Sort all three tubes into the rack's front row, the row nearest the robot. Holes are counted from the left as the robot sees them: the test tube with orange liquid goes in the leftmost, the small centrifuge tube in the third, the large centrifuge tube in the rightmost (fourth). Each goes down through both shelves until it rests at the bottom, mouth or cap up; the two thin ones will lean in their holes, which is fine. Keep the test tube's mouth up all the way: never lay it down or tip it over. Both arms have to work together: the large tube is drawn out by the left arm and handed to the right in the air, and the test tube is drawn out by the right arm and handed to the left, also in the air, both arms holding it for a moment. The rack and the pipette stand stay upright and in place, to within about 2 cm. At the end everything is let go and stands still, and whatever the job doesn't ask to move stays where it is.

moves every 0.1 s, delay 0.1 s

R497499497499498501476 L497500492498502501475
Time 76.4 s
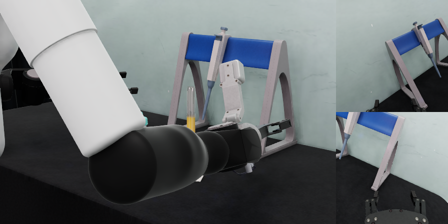C514 R555577536543509590586466462072e491552406 L478568612588504548543539419072e352554539

R493498494499496502476 L495499483497503502475
R487495488498493504484 L489499467494505504484
R482493483497491506500 L485499455491508505500
R478491479496489507500 L483498446491510506500
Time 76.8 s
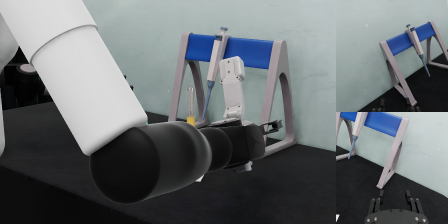C514 R551576533535513593590470470048e492550401 L476568603590510542537535414047e345552538

R474491478496487507500 L482498444491510507500
R473490478496487507500 L483498442490510507500
R473491479495487507500 L484498442490510507500
R472490479495486507500 L486498442491510507500
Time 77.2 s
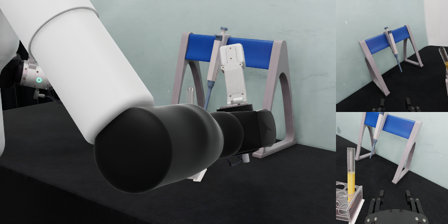C514 R540572524516521596597479489048e495542390 L469567580593524527521524405047e332545536

R472490480496487507500 L487498442491510507500
R472491480496487507500 L488497442490510506500
R470492481495487508500 L488497441490509506500
R473492483496488507500 L489498444491509506500
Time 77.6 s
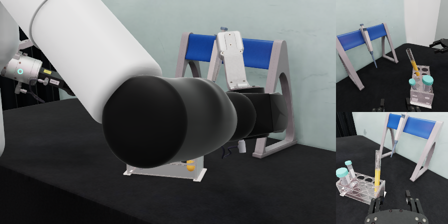C514 R528568516494527596599490509048e498533382 L465566557593535510506511401047e324539536

R474492485497489506500 L491498446492509506500
R481495489497492504500 L493498460494506504500
R487496492498495503500 L496498472496504502500
R494498496499497502500 L497501486498502502500
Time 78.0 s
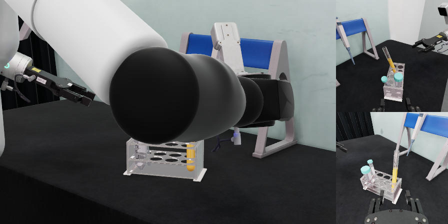C514 R519565511478530593597499523048e500527379 L461565538591541497496502400047e321536535

R498500499 L499500495
hold
hold
hold
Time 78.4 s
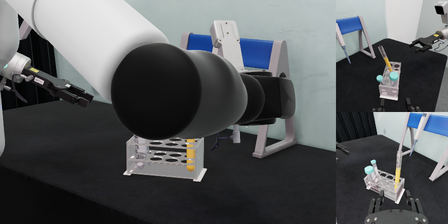C514 R517564510476531592597500525048e500526378 L461565536590543495495500400047e321536535

L508503499500499500500
L517506498500498500500
L533510496499496499500
L544512495499494499500
L543511493499495499500
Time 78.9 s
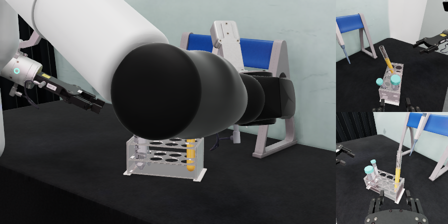C514 R518565510476531592597500525048e500526378 L470569535590543500500500400047e329545534

L537509494499497499500
L529509498
L524508500
L519507501
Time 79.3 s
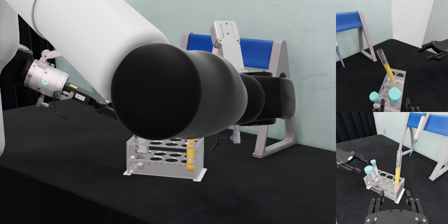C514 R518565510476531592597500525048e500526378 L483573534590542503504499400047e343556531

L516507500
L510505500
L505502500
L502500500500499500476
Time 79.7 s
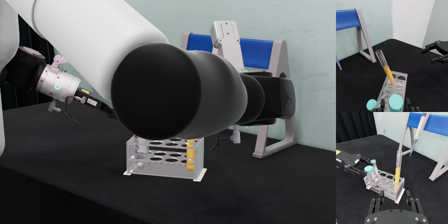C514 R518565510476531592597500525048e500526378 L488575534590543503504499400047e349558531

L501500500500499500476
L500500499500500500484
L500501499500500500490
L500501499500500500490
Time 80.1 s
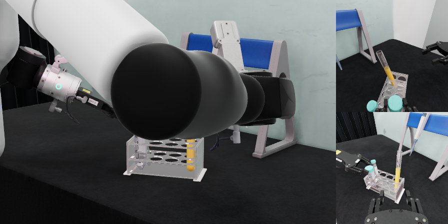C514 R518565510476531592597500525048e500526378 L489575534590542504504499400034e349558531

L500501499500500500490
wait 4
R498499501 L500493500
R497498503501499500500 L500485500
R493495507503497501500 L501475501
R491493509504496501500 L501469502
R488491512505495501500 L501465502
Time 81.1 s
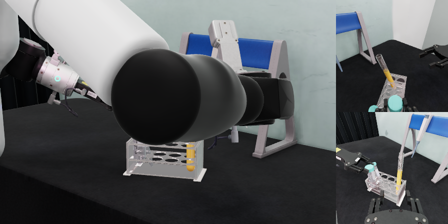C514 R516564512474529592596500527048e500528380 L488570533590544503504499400034e351559531

R486490514506494502500 L502464502
R485489515507493502500 L507463501
R486489515507493502500 L511463500
R488490513505495501500 L527475495501500499490
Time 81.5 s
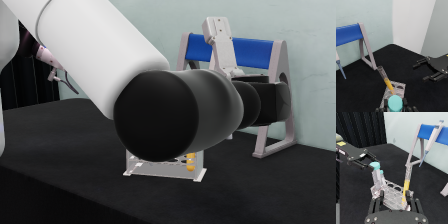C514 R510560517464520591593500536048e500533385 L489558533590544504504499400034e357559532

R490492512504496501500 L540489492502500500490
R492494508503496501500 L535498490e537497508
R495496506503497501500 L525497493e524494510
R499497503 L512498499
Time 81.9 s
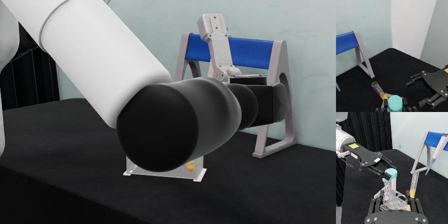C514 R506557521459515590591500542048e500537389 L502554530590544504505500400034e371560533

R500499501 L504498500
L501498501
L501498501
hold
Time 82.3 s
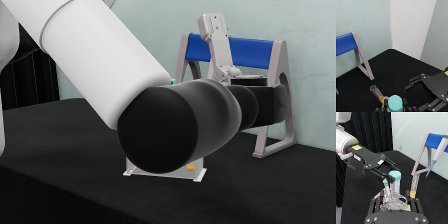C514 R505557522458514590590500543048e500537390 L504554530590544504504501400034e373560534

hold
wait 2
R496501508
R493503516
R491503521
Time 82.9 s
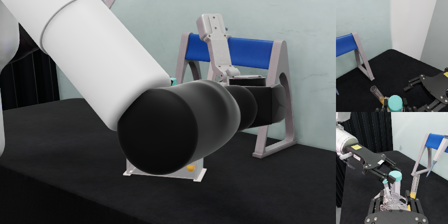C514 R504557523458514590590500543048e500538392 L504553530590544504504501400034e373560534

R491503523
R492502520
R493501515
R496501509
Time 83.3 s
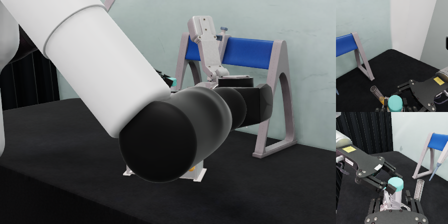C514 R501559531458514590590500543048e500542397 L504553530590544504504501400034e373560534

R498501505
R500501502499501500468
R501500501499501500468
R499499500500500500479
